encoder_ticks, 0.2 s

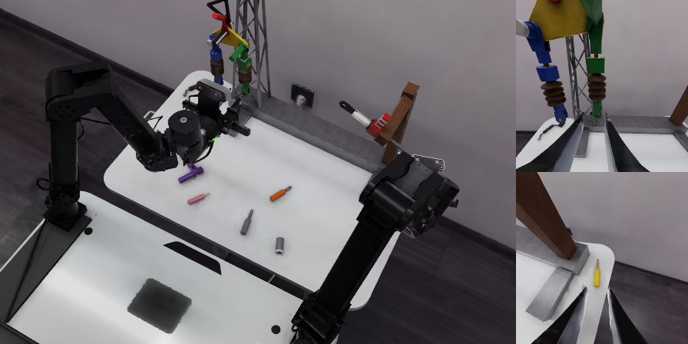R joints -15 118 50 28 -26 -21, 464 -359 60, 77 23 -59, 29 -96 0, 28. L joints -48 102 34 73 -45 2, 372 80 238, 100 -4 1, -4 -100 1, 29. Camera -399 -397 1233, 51 27 -82, 48 -88 0
1872,3392,2617,2365,1753,1814,28,1503,3211,2430,2876,1532,2073,29

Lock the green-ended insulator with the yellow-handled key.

1874,3398,2616,2376,1757,1815,28,1503,3211,2430,2876,1532,2073,31
